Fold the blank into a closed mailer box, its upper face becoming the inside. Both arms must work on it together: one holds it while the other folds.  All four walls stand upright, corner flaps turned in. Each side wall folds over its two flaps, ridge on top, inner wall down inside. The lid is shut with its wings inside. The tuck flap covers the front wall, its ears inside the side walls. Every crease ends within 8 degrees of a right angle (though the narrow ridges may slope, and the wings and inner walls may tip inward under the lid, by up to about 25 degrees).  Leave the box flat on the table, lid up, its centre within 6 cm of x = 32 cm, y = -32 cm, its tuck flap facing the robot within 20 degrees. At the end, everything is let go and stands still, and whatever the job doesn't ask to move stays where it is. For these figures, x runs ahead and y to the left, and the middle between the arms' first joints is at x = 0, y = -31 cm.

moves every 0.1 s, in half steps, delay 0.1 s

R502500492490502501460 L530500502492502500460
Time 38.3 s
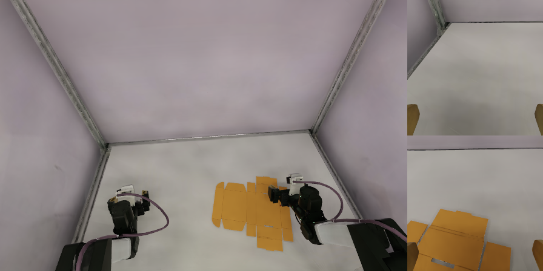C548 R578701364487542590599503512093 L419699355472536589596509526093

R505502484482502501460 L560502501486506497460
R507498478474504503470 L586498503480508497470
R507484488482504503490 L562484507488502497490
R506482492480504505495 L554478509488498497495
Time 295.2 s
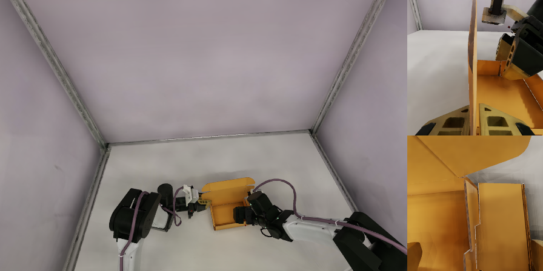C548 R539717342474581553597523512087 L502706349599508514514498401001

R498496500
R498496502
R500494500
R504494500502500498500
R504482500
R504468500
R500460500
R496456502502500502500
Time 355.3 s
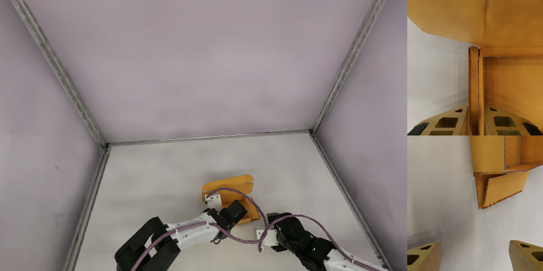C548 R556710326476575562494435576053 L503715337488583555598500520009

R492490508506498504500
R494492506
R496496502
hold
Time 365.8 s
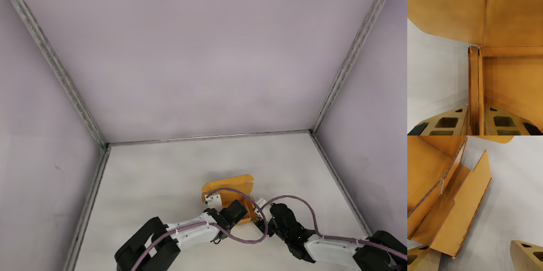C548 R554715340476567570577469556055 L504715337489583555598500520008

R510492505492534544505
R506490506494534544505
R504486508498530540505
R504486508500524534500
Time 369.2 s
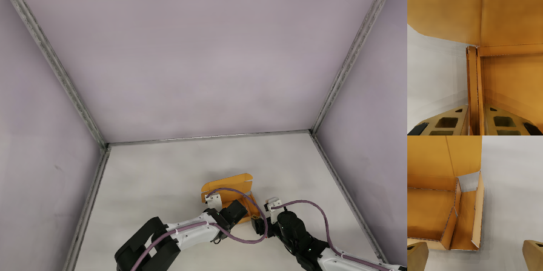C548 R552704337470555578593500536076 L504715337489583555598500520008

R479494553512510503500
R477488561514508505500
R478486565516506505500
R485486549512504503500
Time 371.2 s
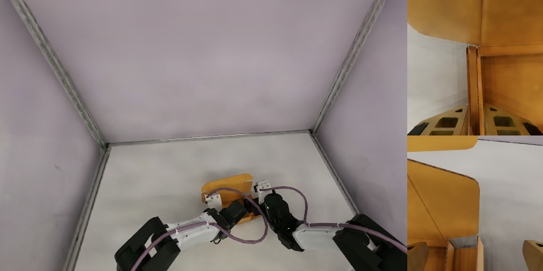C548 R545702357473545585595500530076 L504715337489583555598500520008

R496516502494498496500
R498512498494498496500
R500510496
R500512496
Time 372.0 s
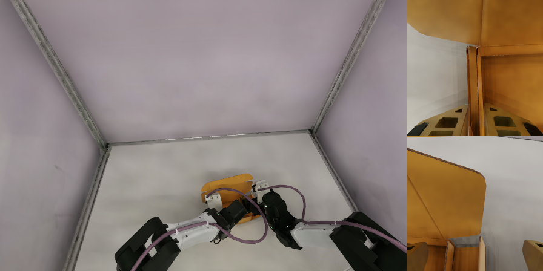C548 R545704357473548584595499531076 L504715337489583555598500520008

hold
hold
R496502506
R491504512
R491502516
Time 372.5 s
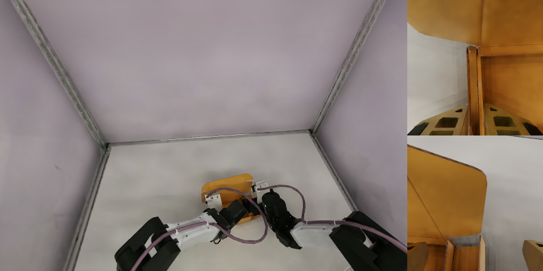C548 R544705357473549583595499531076 L504715337489583555598500520008

R493498516
R495496514
R499496512
R501498510
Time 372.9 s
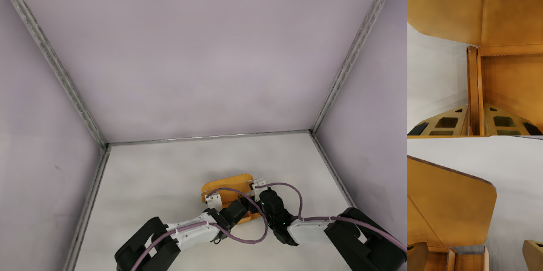C548 R543705359473549583595499531076 L504715337489583555598500520008

R502498508
R500498508
R500498508
R500496508
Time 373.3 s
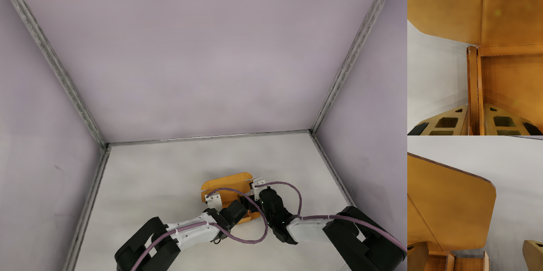C548 R543705360473549583595499531076 L504715337489583555598500520008

R502498508
R502498508
R502498508
R502498508
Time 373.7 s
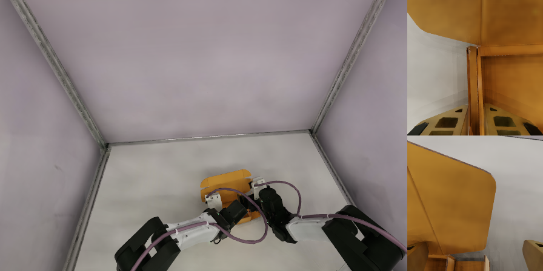C548 R543705361473549583595499532076 L504715337489583555598500520008

R502498506
R502498506
R504498504
R502498504
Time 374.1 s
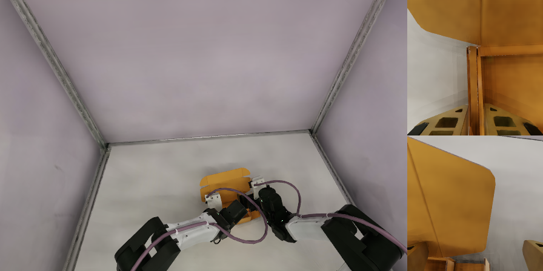C548 R542705361473549583595499532076 L504715337489583555598500520008

R502498502
hold
hold
hold
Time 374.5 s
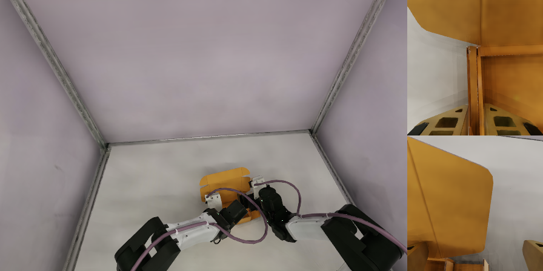C548 R543705362473549583595499531076 L504715337489583555598500520008

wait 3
R504496492
R507496484
R516490457
R524486431
R521482437
R514488457489500509500
R510506470473500517500
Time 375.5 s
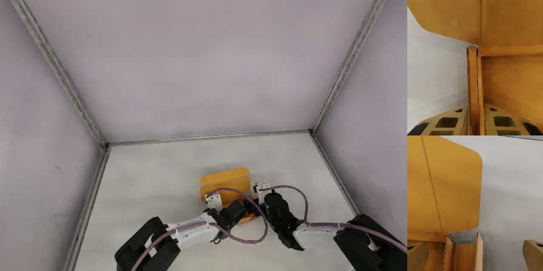C548 R546703356472548583595499532076 L504715337489583555598500520008

R512522469457498522500
R512520471450498527500
R506512472450496533500
R500512466448494535500
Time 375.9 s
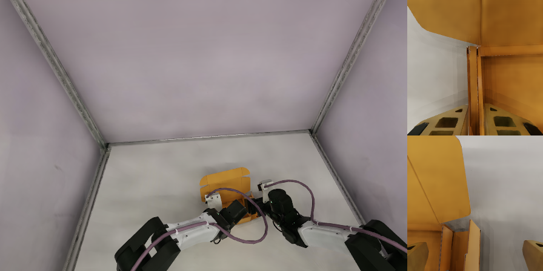C548 R548705354470557577595510530076 L504715337489583555598500520008

R496514462446492535500
R494514460446492535500
R492510460446492535500
R494512458444492535500
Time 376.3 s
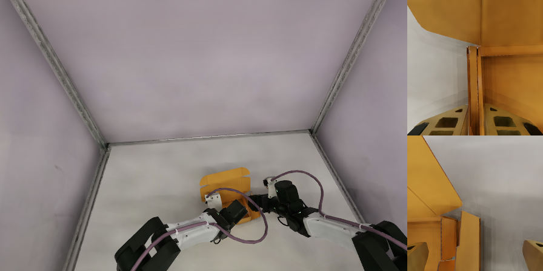C548 R550706353459568561591533525076 L504715337489583555598500520008

R488522459457492526490
R480532459467494516490
R478532459475494509494
R482528465484496507500
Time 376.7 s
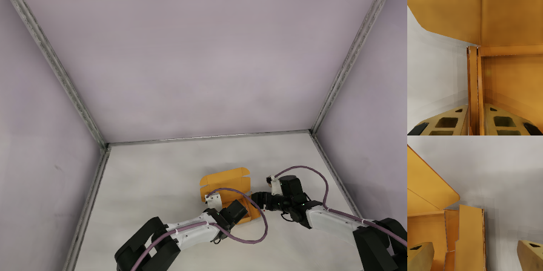C548 R551708352451571551587546520067 L504715337489583555598500520008

R482528469488496505500
R482530469488496503500
R480532471490496503500
R479530473492496504500
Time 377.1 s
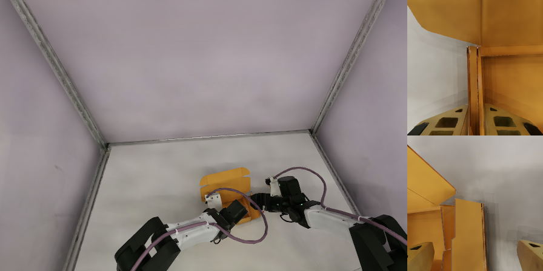C548 R550710351450572548586547518067 L504715337489583555598500520008

R481528475494496504500
R485522475494498504500
R487516477496498504500
R489512477
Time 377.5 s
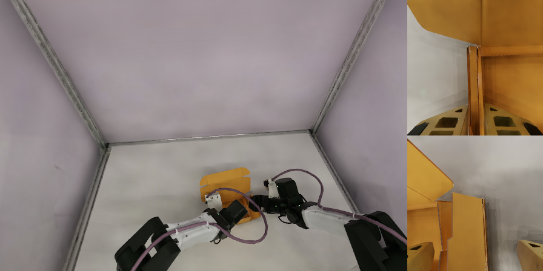C548 R549712350450573547586548518067 L504715337489583555598500520008

R489514477
R489514477496498502500
R489514477494498502500
R493512482
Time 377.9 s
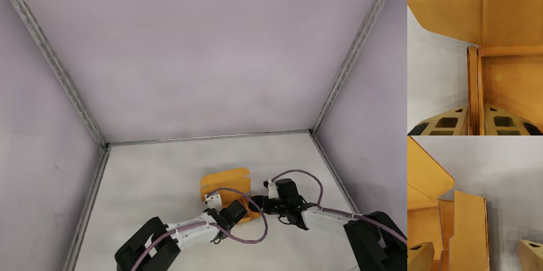C548 R548713349449572547586548518067 L504715337489583555598500520008

R497506490
R498502494
hold
hold
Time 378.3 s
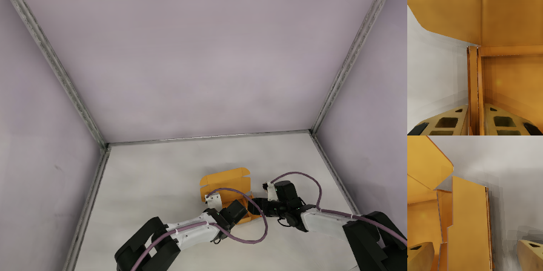C548 R547714347449573545586549517067 L504715337489583555598500520008

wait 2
R496496500499500510500
R492492500497502520500
R486492499497502524500
R482492501497500522500
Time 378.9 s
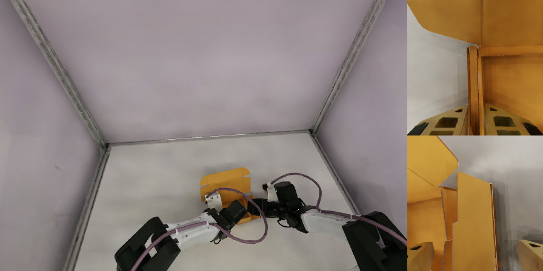C548 R546714346446571544583553517067 L504715337489583555598500520008

R484494503497502514500
R486494503497502510500
R488492501500502508500
R488492501500500508500
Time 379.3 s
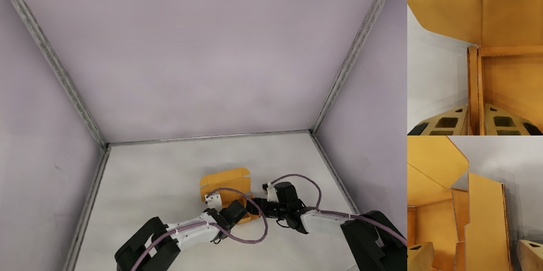C548 R544713347442568544580558515067 L504715337489583555598500520008

R486490499500500508500
R486488497498500508500
R486486497498500508500
R486484499500498508500
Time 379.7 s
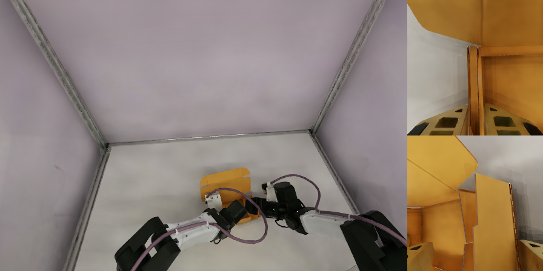C548 R542712346440567544578561514067 L504715337489583555598500520008

R486482499500498506500
R484480499
R482478501
R482474503
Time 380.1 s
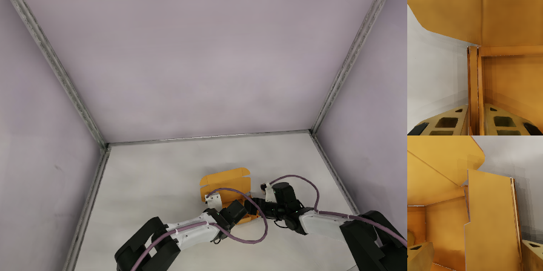C548 R541712345439567542577562514067 L504715337489583555598500520008

R486474505
R487472509506502502500
R485472509506502502500
R484472507
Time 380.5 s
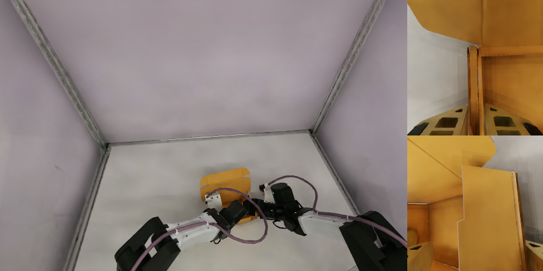C548 R539712344438567542577563513067 L504715337489583555598500520008

R482472507
R485472511506500502500
R491472516506502502500
R493472518508504502500
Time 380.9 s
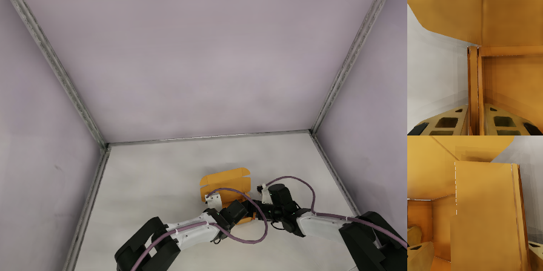C548 R537712343437567540576563514067 L504715337489583555598500520008

R491472518508502500500
R491472518508502500500
R493472520508504500500
R495472520508504500500
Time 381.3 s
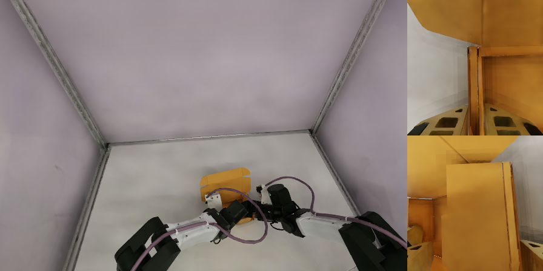C548 R536712342437567540576564514067 L504715337489583555598500520008

R495472522508504500500
R497472522510504501500
R497472522510504501500
R497474520508504500500
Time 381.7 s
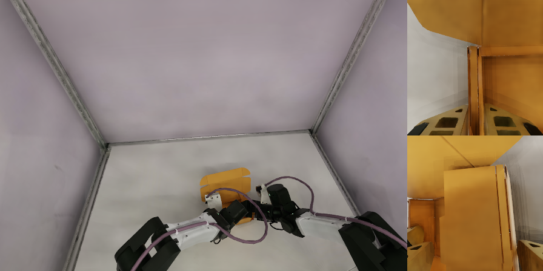C548 R536711343437567540576564513067 L504715337489583555598500520008

R499480514506502500500
R500488508
hold
R504506496
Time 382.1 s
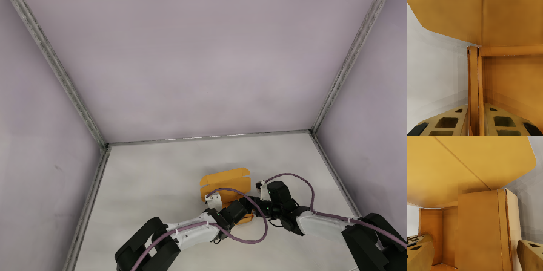C548 R535708346437564544576564515067 L503715337489583555598500520008

R504506496
R504506496
R502506496
R502504496
hold
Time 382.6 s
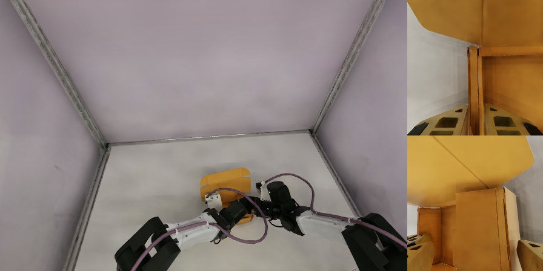C548 R535708345437565544576563515067 L503715337489583555598500520008

hold
R506504500500500506488
R510506501497500512488
R510510499497498514484
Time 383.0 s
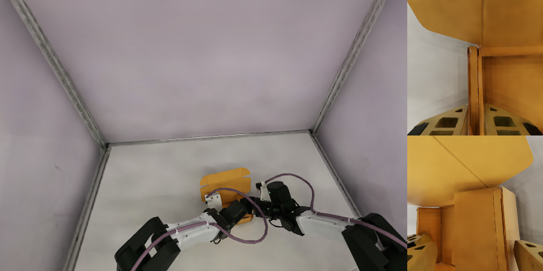C548 R535708345437565543576564514058 L503715337489583555598500520008

R510512499497498516490
R504518494500496504489
R500520492502496492494
R498524492503496480494
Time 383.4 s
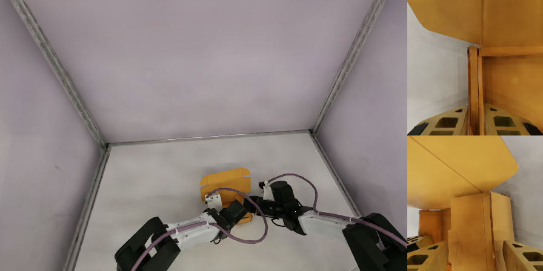C548 R537708346436563544574566514042 L503715337489583555598500520008

R500526494506498468500
R498526494506498462500
R502520500508498458500
R506518502508500456495
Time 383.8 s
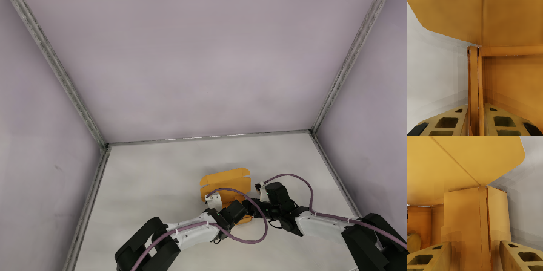C548 R536710345443569545581556516038 L503715337489583555598500520008

R508516500508500456495
R508516500508500458500
R508516500508498460500
R510516501508498462500
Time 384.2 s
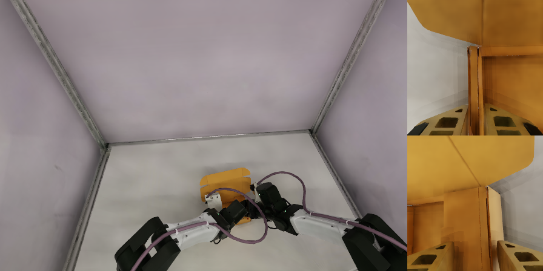C548 R536711345457577548590539518033 L503715337489583555598500520008

R510518503506498462500
R512522503506500464494
R514526503504500464494
R512528499502500472500
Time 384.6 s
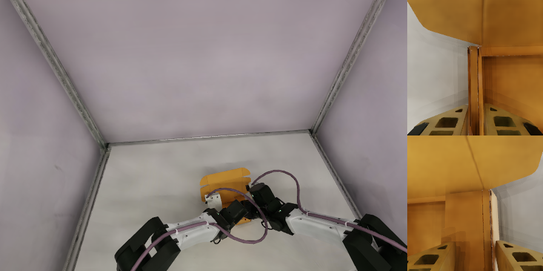C548 R536710345468580551595525521029 L503715337489583555598500520008

R510526499499500480500
R510524499497500486500
R508524498497500488500
R506524498497498490500
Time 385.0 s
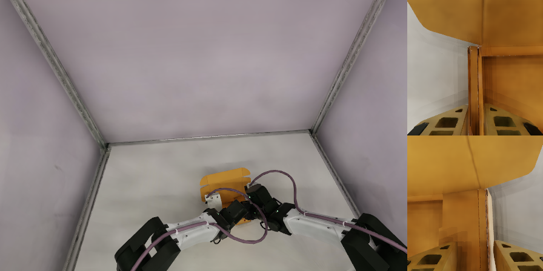C548 R537710345473581553596519521027 L503715337489583555598500520008

R506524498497498490500
R504520498496498492500
R502510498
hold
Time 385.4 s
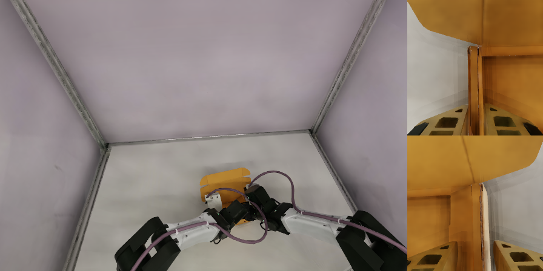C548 R538713345476583551597515521027 L503715337489583555598500520008

hold
hold
hold
R500500500490500497500
R500502500482498493500
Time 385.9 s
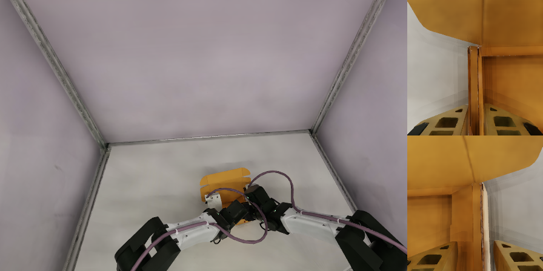C548 R538713345476583551597515521027 L503715337489583555598500520008

R500504498477498489500
R507510488473496487500
R511518479469496484494
R515520475469496484494
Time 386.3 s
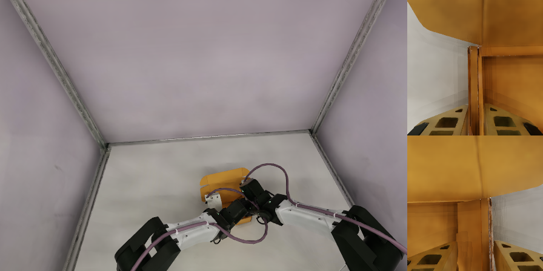C548 R536712347481587545597511521026 L503715337489583555598500520008

R515520477477498483494
R513518477485498481500
R515518479489500481495
R515518483493500484500
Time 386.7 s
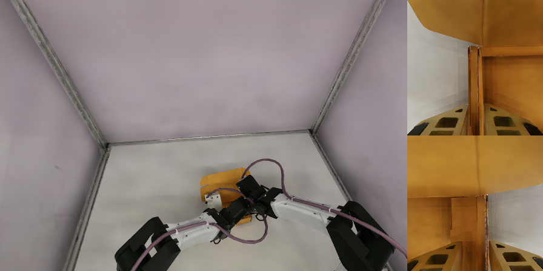C548 R537712347487591539598504521019 L503715337488583555598500520008

R513512487495500488500
R513512489494500492500
R512510493496502496495
R512508495496502496495
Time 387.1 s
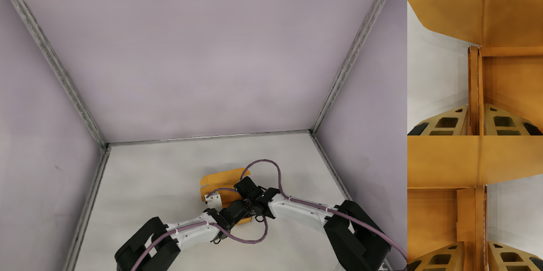C548 R538713345492592537598500522015 L503715337488583555598500520008

R512506495
R510508495
R510508495
R510508495
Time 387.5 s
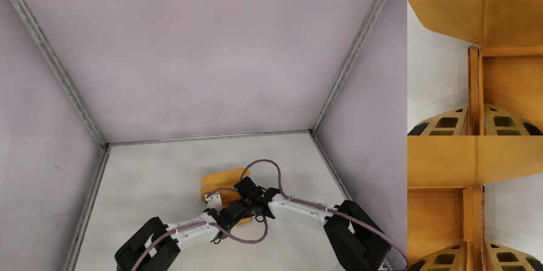C548 R538713345492592537598499522012 L503715337488583555598500520008

R508506494
R508506494
R506506496
R504506496
R502504498
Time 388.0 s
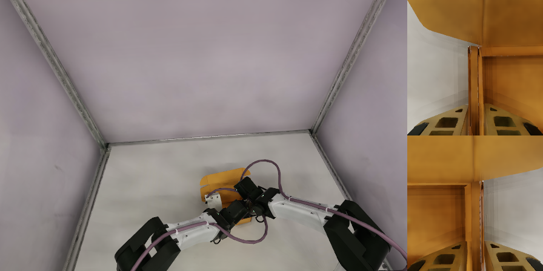C548 R539714345493593536598499522012 L503715337488583555598500520008

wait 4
R502502500
hold
R504502500
R504502500
R504502500
R506502500
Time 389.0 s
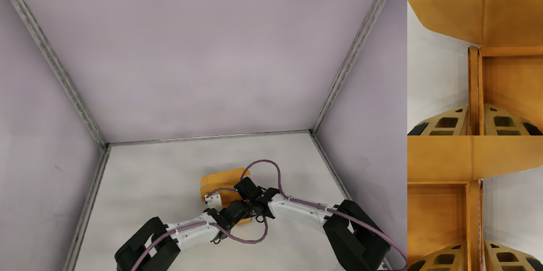C548 R539714345494593536598498522012 L503715337488583555598500520008

R506502500
R506502498
R502502498
R502502496
